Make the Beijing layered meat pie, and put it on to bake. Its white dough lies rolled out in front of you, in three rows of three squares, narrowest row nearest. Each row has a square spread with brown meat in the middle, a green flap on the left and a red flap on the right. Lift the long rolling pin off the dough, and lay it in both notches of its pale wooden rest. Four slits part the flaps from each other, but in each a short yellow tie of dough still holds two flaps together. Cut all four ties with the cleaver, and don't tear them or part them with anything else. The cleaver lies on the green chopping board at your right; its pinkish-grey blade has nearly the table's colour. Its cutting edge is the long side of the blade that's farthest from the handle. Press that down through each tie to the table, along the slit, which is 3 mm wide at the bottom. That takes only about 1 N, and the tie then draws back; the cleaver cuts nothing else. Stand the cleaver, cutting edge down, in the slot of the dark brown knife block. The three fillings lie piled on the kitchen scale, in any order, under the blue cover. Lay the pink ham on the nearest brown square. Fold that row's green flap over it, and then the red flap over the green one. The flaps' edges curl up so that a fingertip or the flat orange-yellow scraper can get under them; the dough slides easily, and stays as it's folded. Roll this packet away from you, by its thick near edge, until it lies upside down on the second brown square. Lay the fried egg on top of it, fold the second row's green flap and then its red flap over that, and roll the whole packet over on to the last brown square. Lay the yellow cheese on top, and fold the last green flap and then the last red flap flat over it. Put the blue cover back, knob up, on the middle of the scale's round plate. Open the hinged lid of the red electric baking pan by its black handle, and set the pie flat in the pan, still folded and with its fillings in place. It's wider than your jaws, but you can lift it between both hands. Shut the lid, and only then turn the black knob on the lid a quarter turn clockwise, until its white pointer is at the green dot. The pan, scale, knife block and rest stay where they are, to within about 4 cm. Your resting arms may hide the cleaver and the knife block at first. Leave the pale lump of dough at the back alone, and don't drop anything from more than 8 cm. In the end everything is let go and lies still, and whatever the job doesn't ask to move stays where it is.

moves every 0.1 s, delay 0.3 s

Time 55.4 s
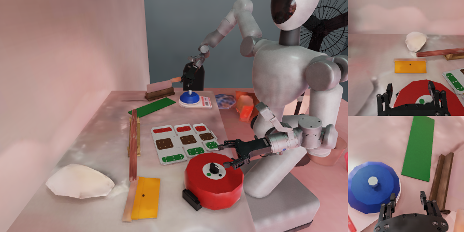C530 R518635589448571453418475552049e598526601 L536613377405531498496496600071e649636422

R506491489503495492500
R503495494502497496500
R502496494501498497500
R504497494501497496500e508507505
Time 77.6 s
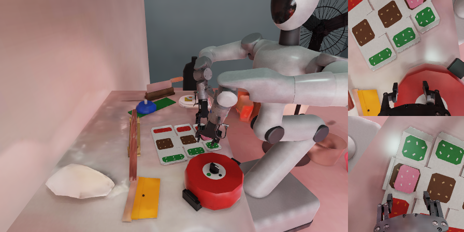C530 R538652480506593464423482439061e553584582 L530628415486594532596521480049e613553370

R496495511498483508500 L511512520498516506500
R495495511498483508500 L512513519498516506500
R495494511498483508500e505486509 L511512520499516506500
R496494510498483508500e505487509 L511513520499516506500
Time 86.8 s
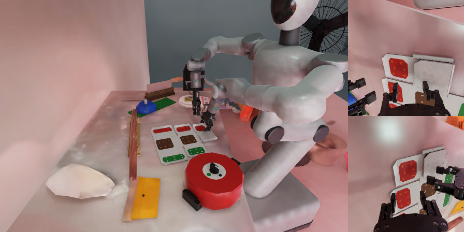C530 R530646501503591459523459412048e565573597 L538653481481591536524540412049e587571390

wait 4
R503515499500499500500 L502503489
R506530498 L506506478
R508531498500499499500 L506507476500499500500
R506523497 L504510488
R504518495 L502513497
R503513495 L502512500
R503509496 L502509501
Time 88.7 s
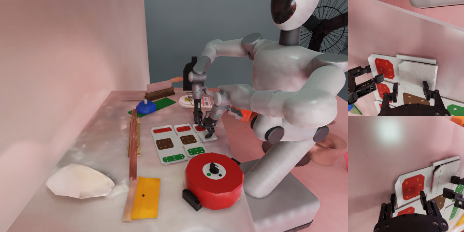C530 R532661497503591459525460412048e562578594 L539658474480591536525541412049e590573385

R503489494 L503505500
R503486493 L503505500
R504483491 L503505500
R504481489 L503505500
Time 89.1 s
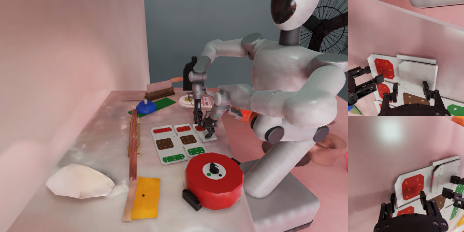C530 R532660496503592460524460411048e562578593 L539658474479591536525541412049e590573386

R505481487 L503505500
R505482486 L503505500
R501491495 L503505500
R498499504e506503504 L503505500
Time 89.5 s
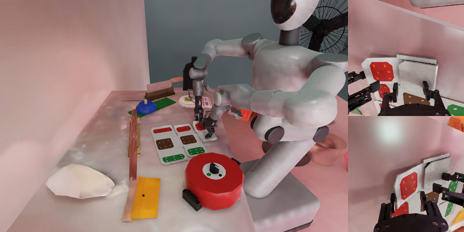C530 R533654494503591460524460411049e562577593 L539658474479591536525541412049e590573386

R499510503e504508501 L503495498
R502517496 L504485496
R504505490 L504477485
R504493491 L504476476e520492481
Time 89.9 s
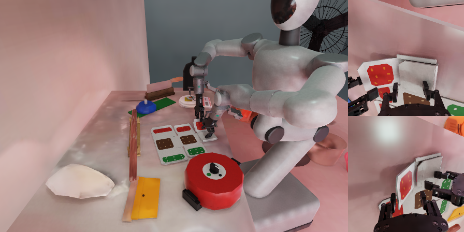C530 R533652493503591459525459412048e561577593 L539658474480591536525540412049e591572385

R502486490 L505477471e524494479
R501490493 L503486483
R501491491 L502488481
R503490489 L504486474
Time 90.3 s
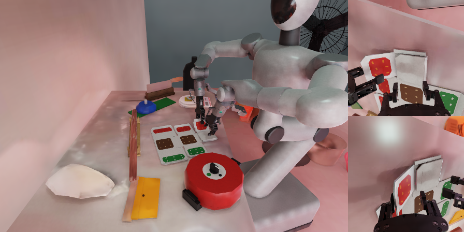C530 R535653491504591459524459412048e560579591 L541650467481591536525540412049e596569380

R504487486 L502482467
R502492491 L501489480
R502495489 L501489480500499500500
R503497486 L504486474500499499500
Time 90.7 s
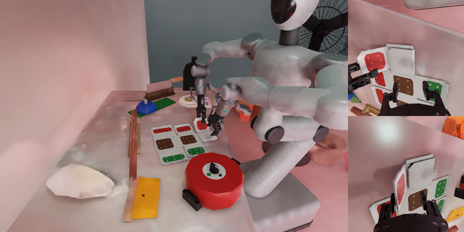C530 R536649487504591459524459412048e558579589 L543644458481591536525540412049e604566374

R504497485 L501485471
R504499486 L502490478501493498500e518501492
R504500485 L502493482502487495500e515504494
R506500481 L503498487503485493500
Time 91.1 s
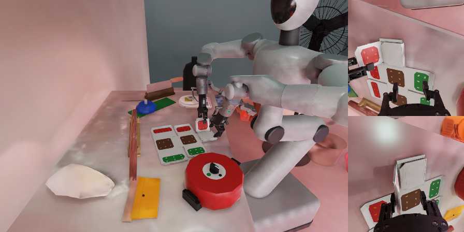C530 R537647483504591459525459412048e556580586 L544638448481591536526540412049e611564370

R507501477 L503500490503484493500
R507504477 L503502490503483492500
R506508478 L503502490503484492500
R506512481 L502501490503484492500
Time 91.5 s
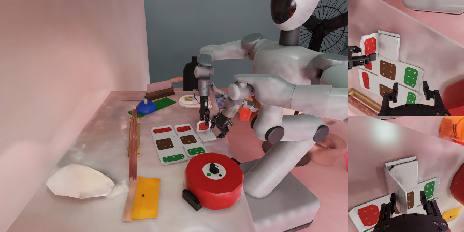C530 R539648476503591459524459412048e553582581 L545636441481592535545540420049e617564368

R506515483 L502501490503483492500
R506516487 L502501490503483493500
R505517491e496503491 L503502490503484493500
R503513495e497499495 L504502491503484492500
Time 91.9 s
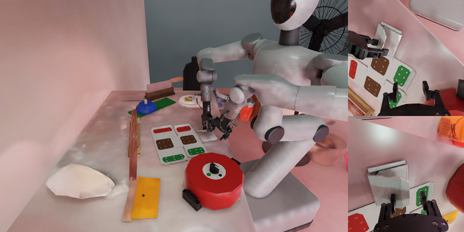C530 R541651467503591459525459412048e549586574 L546636438483592535567537436049e619564367

R500508498 L503501491503483492500
R499503499 L501501494502490496500
R500503501 L500501497
R500498502
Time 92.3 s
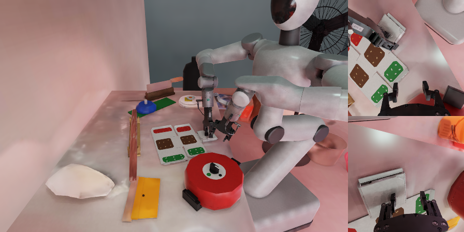C530 R542656464504591458525459412048e548587571 L547636434485592536584531456049e622564366

R500494502
R500491502
R499491501 Le498493501
R498492501 Le498492501
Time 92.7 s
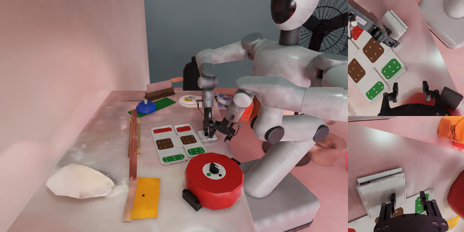C530 R542656464504591459525459412048e548587571 L547636433485592536587530461049e623564366

R498493500
R499493500
R499493501
R499495501e498490502
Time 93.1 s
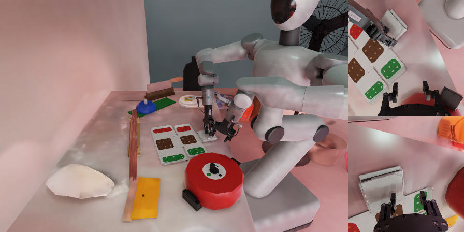C530 R542653465504591459525459412048e547586571 L547636433485592536587529461049e623562366

R499497500e498491501
R499499501
hold
hold
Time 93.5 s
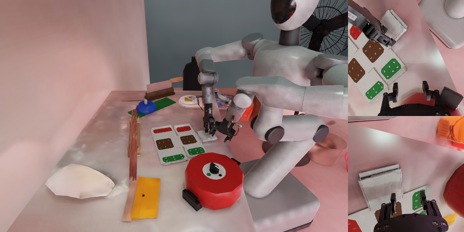C530 R542651465504591459525459412048e547584571 L547636433485592536587530461049e623562366

R491493510498505497522
R483486521497510494522
R481485522498510494515
R477489517497511493500
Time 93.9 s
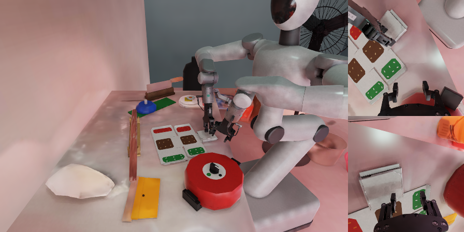C530 R542651465504591458523458412052e547583573 L547636433485592536587530461049e623562366

R470492516496514492500
R465496515497516491500
R466499512497516490500 Le498494501
R466500510496516491500 Le497493501
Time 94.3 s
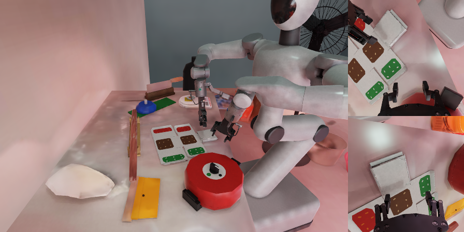C530 R534646473507588453505453412069e551580580 L547636433485592536587530461049e623562366

R466500510496515491500
R467500511497515490500
R466500510497515490500
R469501508496516490500
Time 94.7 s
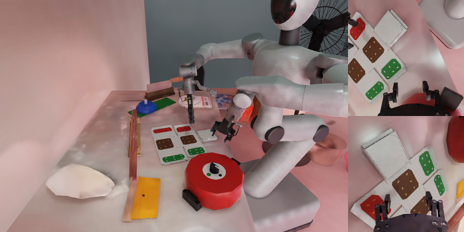C530 R520645477508585447478450416070e552580582 L547636433485592536587530461049e622560366

R471502507496516491500
R477503503497515491500
R482504500496515490500
R486506497496515490500
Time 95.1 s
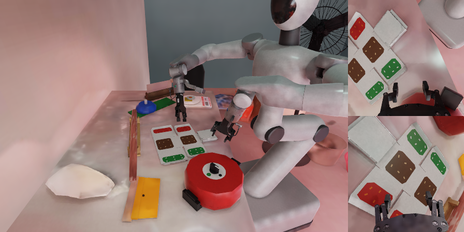C530 R507645481508580441453451427070e552580582 L547636433485592536587530461049e622560366

R488508497497515490500
R490508495496515490500e502513496 Le498494501
R489508496496515490500e503514496 Le498494501
R491508496496514490500 L502503513500494500500
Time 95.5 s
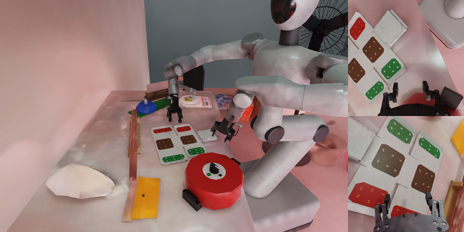C530 R500646481505576435432455442070e552583580 L547636433485592536587530461049e622560366

R491507496497513492500 L505506529500488501500
R494505497498509494500 L509506529500491501500
R494505497497509494500 L509506529501491501500
R492505496497511492500 L508506533501487502500
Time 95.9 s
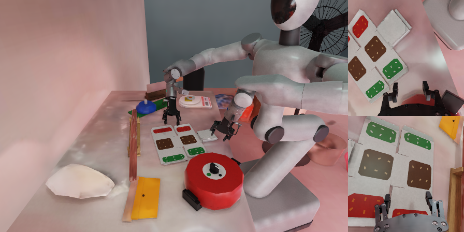C530 R496649479501572431416463460070e552587579 L547637436481592535590530468049e621559367

R494506497498509493500 L509506530501490501500
R493505497498510494500 L509506530501491501500e484517506
R492506497497512493500 L508507532501488501500e479523509
R494505497497509494500 L510506531502491500500
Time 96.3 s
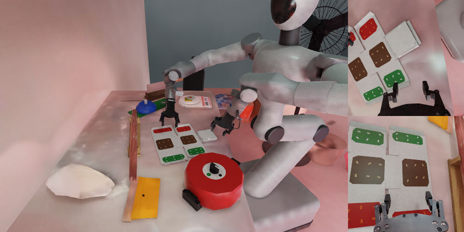C530 R493651478498570428408471474070e553589578 L549639448473591531593533484049e617561368

R494506497498509493500 L509506530502491501500
R492506496497512492500 L507507533501487502500
R494505497497509494500 L509507530501491500500
R495505498498509494500 L506509527502494500500
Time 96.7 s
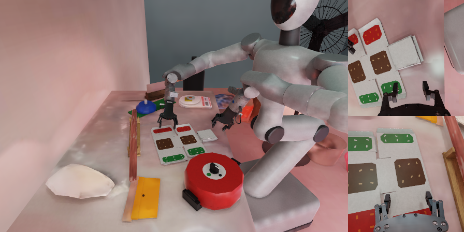C530 R490653477494567426403479489070e553591577 L551641459466590527593536499049e609569372

R493505497498510493500 L501511522501492501500
R494505497498509494500 L500511517500493501500
R496504498499505496500 L498506509499496501500
R498503499499504497500 L499506508499498500500e489499510
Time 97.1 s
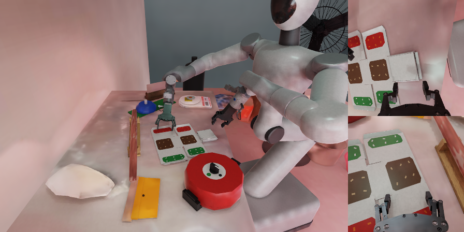C530 R487654476489565425401488504070e554593576 L553644471461589524592537514049e599578379

R497502498498505497500e503508498 L497507508500497501500e490501510
R498503498498505497500e503508497 L498506508
R498503499499504497500 L499506506500498500500
R498502500500503497500 L500505505
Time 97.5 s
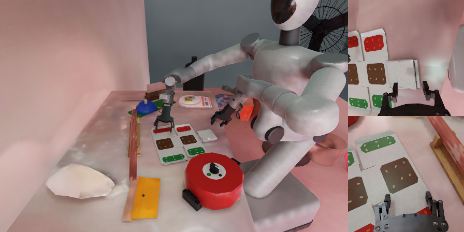C530 R485655475486565425401494513070e554595575 L552647475458588521590538520049e592577385

R498501499499503498500 L500505506500498499500e492494507
R498501498499503498500 L500504505e490489508
R499503499499503498500 L497503504500498501500
R499502499 L498503503
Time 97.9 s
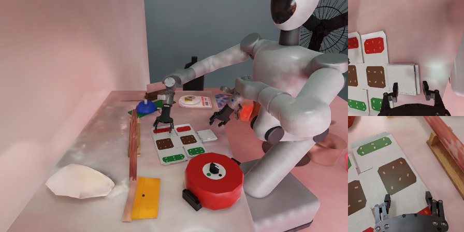C530 R484656474485564425402498518070e554597574 L551649478458588520590538523049e590579387

L501502502e495492504
Le495489503
hold
hold
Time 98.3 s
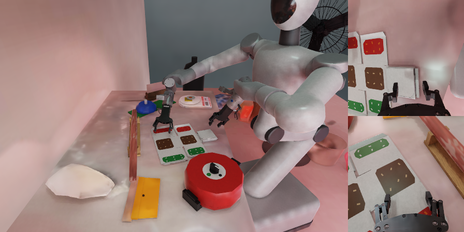C530 R483657474484564425402499521070e555597574 L551650480457588519589538525049e588578390

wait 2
R501509502 L497512502
R503518503 L494524504500501500500
R504519503 L496526501e491494510
R503515501 L498520499e491489509
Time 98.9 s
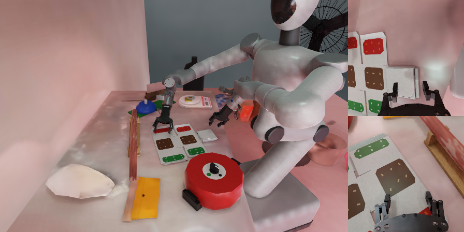C530 R483657474484563424402500521070e555598574 L550651480456588519589538525049e586575390

R503511501 L494512496
R505512503 L494509497
R506513505 L493506498
R507514506 L493504498e494487506
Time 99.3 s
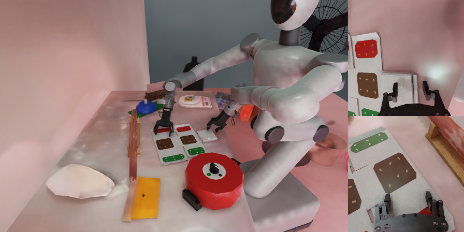C530 R484662475483563424402500521070e556600573 L548659480457588520589538525049e584574393

R507514505503500498500 L492502497e494484506
R507514505503500498500 L491501495
R506514505503500498500 L493501496
R506514505503500498500 L493500496
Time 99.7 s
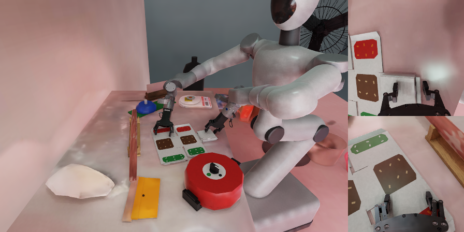C530 R484662474482561423402499521070e556600573 L546661480457588520589538525049e583571395

R507514505503500498500 L493497496
R507514505503500498500 L493494496e498489502
R507514505503500498500 L493489496e498485502
R507514506503500498500 L492485498
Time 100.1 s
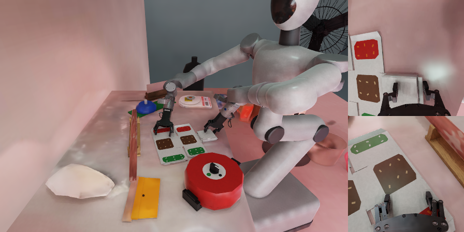C530 R484662474482561423402499522070e556600573 L545661480458589521590537524049e582568395

R507514506503499498500 L491481498
R507514506503499498500 L489478497
R507514506503500498500 L486477496
R506514506503500498500 L485477495
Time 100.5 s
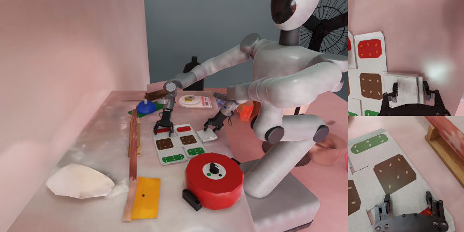C530 R484662474482561423402499522070e556600573 L545658479459589520590536524049e582564396

R506514506503499498500 L482478494e502477500
R506514506503499498500 L481479494e502476502
R506514506503500498500 L478481493
R506514506503500498500 L477483493
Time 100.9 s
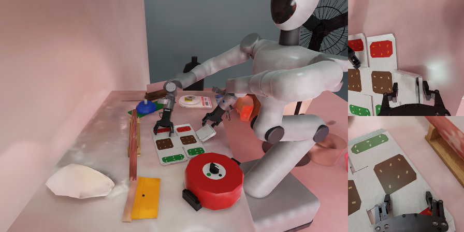C530 R484662474482561423402499522070e556600573 L541650479458589520590537524049e583558395

R506514506503500498500 L474485492
R506514506503500498500 L474487492
R506514506503500498500 L483492494
R506514506503500498500 L487496496
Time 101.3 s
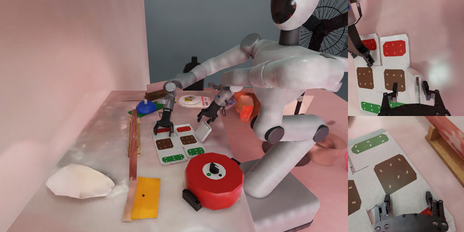C530 R484662474482561423402499522070e556600573 L534643477458589520590537524049e584551395

R506514506503500498500 L487498496
R506514506503500498500 L487498496
R506514506503500498500 L490498496
R506514506503500498500 L492499497
